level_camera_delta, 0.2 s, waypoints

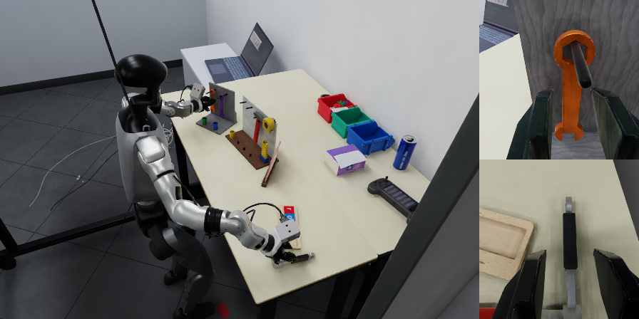R 150 865 622, 71 67 20, 27 0 -96, 35. L -123 805 1375, 60 18 78, 79 -1 -61, 29. Camera 913, 0 64 77, 100 0 0

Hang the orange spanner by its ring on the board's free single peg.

R500500500500500500501 L503504506500500501501
